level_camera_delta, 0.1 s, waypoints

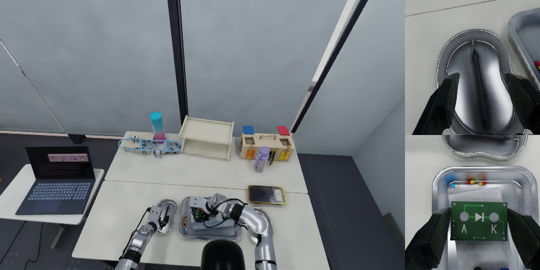R -28 939 378, -56 83 4, 8 1 100, 59. L -196 995 395, 27 60 75, 95 -1 -33, 53. Camera 1052, 0 73 68, 100 0 0

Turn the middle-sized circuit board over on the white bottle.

R500500500500500500510 L501500500501500500477
